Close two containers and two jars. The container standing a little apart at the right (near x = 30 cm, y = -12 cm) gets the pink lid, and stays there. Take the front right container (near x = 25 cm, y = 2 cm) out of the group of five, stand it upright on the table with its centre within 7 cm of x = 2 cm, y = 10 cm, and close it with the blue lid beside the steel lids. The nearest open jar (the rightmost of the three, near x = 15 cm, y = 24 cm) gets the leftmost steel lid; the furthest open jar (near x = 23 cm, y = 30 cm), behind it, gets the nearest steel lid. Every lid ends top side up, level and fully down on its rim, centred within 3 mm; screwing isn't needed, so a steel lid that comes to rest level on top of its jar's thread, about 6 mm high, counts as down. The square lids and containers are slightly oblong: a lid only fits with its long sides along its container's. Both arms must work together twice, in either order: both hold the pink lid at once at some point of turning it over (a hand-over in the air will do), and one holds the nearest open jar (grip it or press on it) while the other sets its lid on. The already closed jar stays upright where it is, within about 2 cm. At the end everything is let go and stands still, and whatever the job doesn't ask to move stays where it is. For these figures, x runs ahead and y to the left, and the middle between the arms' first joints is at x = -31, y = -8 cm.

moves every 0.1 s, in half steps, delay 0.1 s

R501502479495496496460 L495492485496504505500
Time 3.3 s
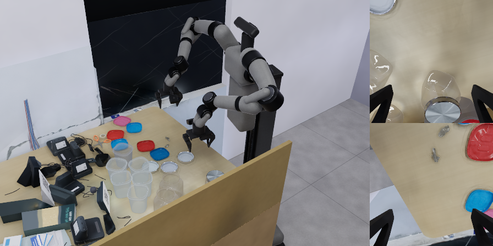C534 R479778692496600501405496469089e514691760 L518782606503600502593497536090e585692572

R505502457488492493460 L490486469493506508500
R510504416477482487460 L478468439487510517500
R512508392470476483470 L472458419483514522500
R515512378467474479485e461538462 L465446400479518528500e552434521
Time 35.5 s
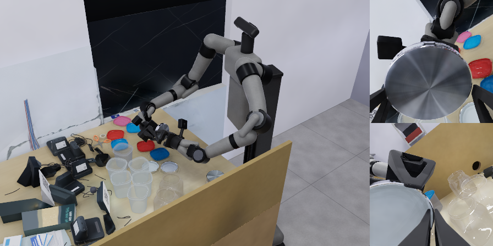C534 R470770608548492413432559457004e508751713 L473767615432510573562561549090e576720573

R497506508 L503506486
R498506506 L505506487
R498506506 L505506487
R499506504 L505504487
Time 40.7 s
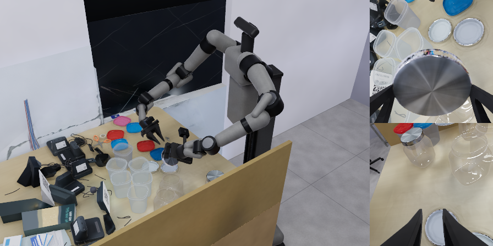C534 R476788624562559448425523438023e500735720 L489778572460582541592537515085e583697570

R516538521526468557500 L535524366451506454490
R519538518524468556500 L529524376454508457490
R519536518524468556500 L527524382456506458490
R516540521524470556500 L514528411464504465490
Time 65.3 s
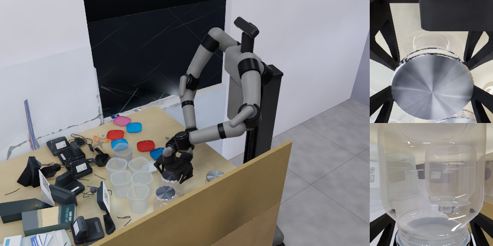C534 R487803577451537421585500447083e507738691 L485797575502600504585501448085e566713573

L495504502
L497504503
L497502503
L497500503
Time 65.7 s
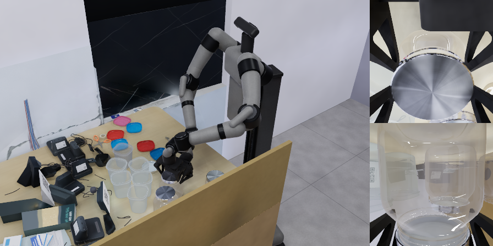C534 R487803577451537421585500447083e507738691 L485798575501600504585501448085e566714573

L497500503
L497500503
L497500503
L497500503
L497498503
L497498503
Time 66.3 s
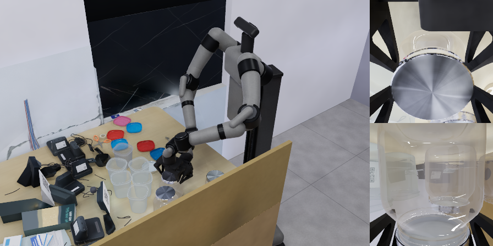C534 R487803577451537421585500447083e507738691 L485798575501600504585501447085e566714574

L497498503
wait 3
L497498501502500501514
L497500501502500501507
L497500501500500500505
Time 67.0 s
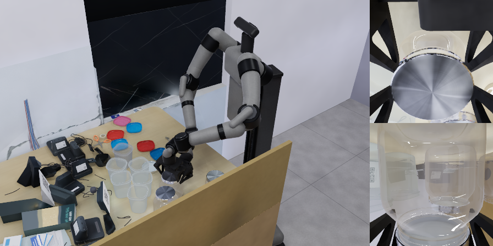C534 R487803577451537421585500447083e507738691 L485798575501600504585502447090e566714574

hold
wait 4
L503486499
L501472498
R500500500500500500514 L504454495
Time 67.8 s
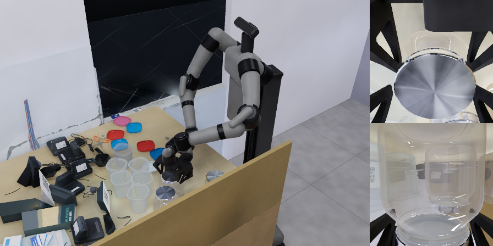C534 R487803577451537421585500447083e507738690 L485797575502600505585502447090e566713573

R500500500500500500507e494476481 L503436491
R500500500500500500505e493470478 L502446488
R491492495 L505464487
R498480510 L507486492
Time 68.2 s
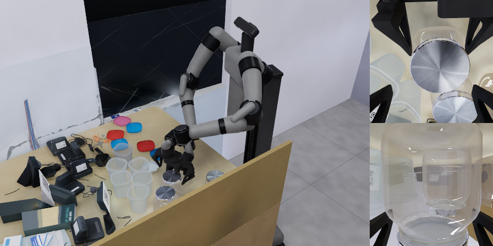C534 R489805577452538421585500448090e506735690 L484786575500600505584502446090e567708572

R508472524 L509498493
R519470546e471452526 L508500495
R526480563e472450530 L508502495
R519488554 L508502495
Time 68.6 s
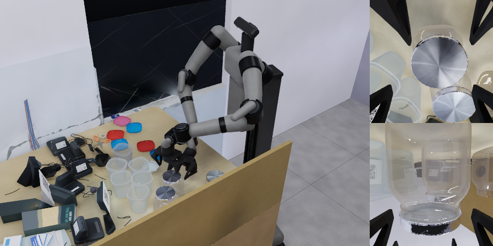C534 R494799585452537421585500448090e503731694 L484785575500600504584502447090e568707572

R503490537 L507502494
R498498523 L506500496
R500504513
R495504509
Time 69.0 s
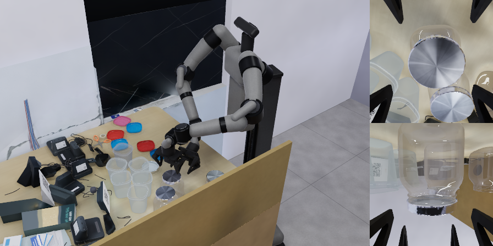C534 R495798588451537421585500447090e501728697 L485785574501600504585501447090e568707572

R495502507
R495502507
R495502507
R497502503
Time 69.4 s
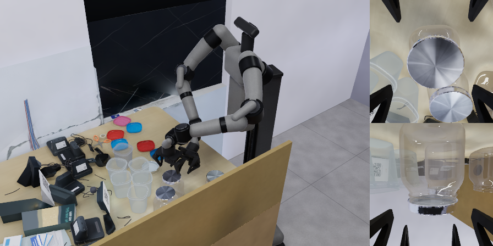C534 R495798589451537421585500447090e501728697 L485785574501600504585501447090e568707572

hold
hold
hold
hold
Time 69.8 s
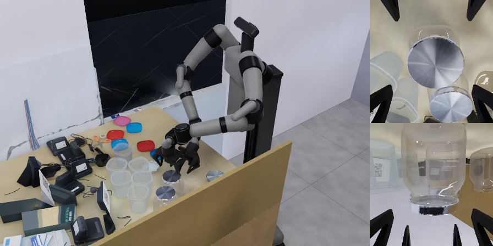C534 R495798589451537421585500447090e501727697 L485785574501600504585501447090e568707572

hold
R510492519501502498500 L490498511499488502460
R518482537 L480498525499476502460
R512486564501522481460 L465496549499458502460
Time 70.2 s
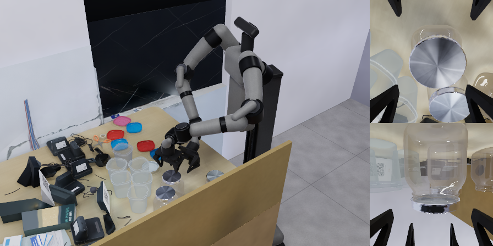C534 R497796591451538422585499447090e500726699 L483786576500600504589502455055e568708572

R490498586502542467460 L452494561499442504470
R476508587501554458460 L442492581498436506485
R470516581501556456469 L436488585498434506500
R470514574500558453485 L434486586498434506500
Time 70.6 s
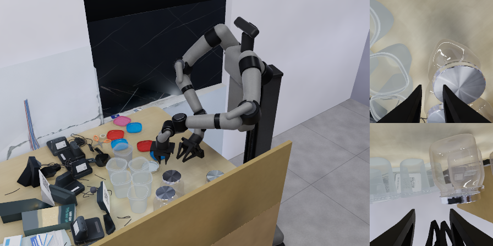C534 R493798609439556444554479419025e499726710 L473785590497600501600503509024e560712577

R475516574500558453500 L434488586498434506500
R474518576500558453500 L432488586498436506500
R474518576500558453500 L432486586497438508500
R474516576500558453500 L445508567498448506500
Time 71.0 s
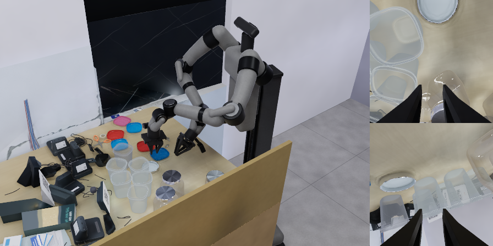C534 R489800622441574467514469406023e500728718 L463784604495600498586505551024e548717585

R477516575500556455500e506504543 L455526558499462504500
R479516575500556455500e506504541 L473532528499480504500e465520543
R477516575500556453500 L487532512499494502500
R475514574500558455500 L496518500
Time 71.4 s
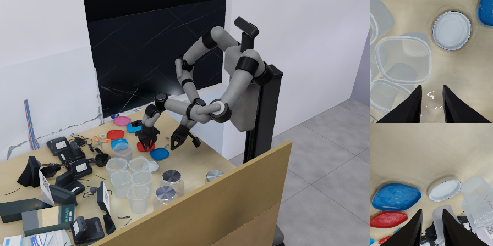C534 R483803638463592490459474412023e501730726 L458789611494600496576507565024e538721594

R478516577501558456500 L496508499
R483518575502556454500 L494500504
R482516572501554456500 L493498502
R485532558500544466500 L493498502
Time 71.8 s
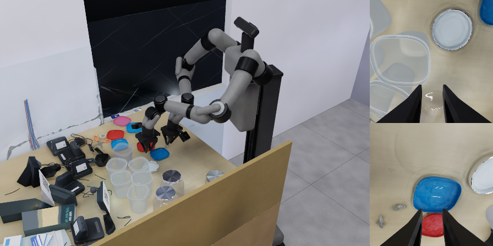C534 R478806651490600499424492436023e504734732 L458789611495600496576506565024e538722594

R491548548500534472500 L493498502
R500550528502518484500 L495500502
R498540516501506496500
R499518502
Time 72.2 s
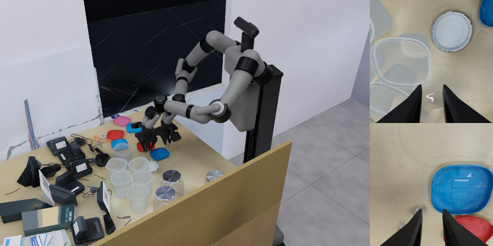C534 R478814657501600501416502445023e506737734 L457789611494600496576507565024e538722595

R500506496
R495498496
R495498496
R495498496
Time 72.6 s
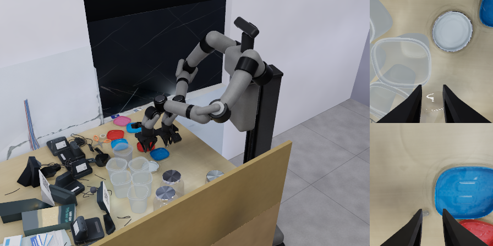C534 R479815657501600501416502445023e506737734 L457789611494600496576507565024e538722595

R494498498
hold
hold
hold
